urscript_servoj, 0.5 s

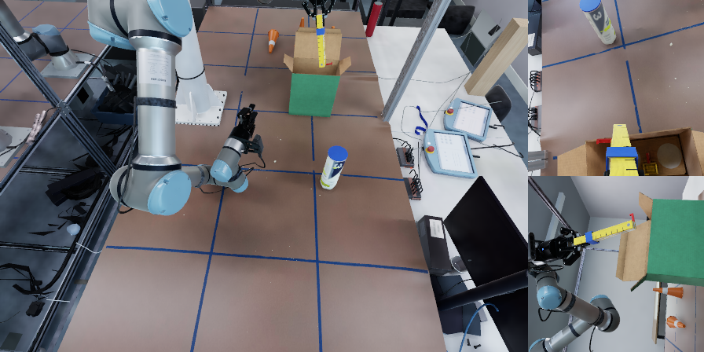R joints 23 -91 86 54 86 98, 320 -302 263, 30 94 15, 16 10 -98, 42. L joints -55 -150 -101 -78 -127 38, 571 25 451, 20 -33 -92, -95 15 -26, 23. Camera 421 -1128 995, -4 57 -82, 100 7 0
servoj([0.4091, -1.5855, 1.5071, 0.9452, 1.5088, 1.7126]) # right
rq_move(133) # right
servoj([-0.9571, -2.6218, -1.7663, -1.3616, -2.2129, 0.6610]) # left
rq_move(188) # left

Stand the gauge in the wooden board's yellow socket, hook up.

servoj([0.7845, -1.1491, 1.3407, 0.9525, 1.8979, 1.7193]) # right
rq_move(91) # right
servoj([-0.9050, -2.1972, -1.8430, -2.5073, -2.1881, 0.3425]) # left
rq_move(254) # left
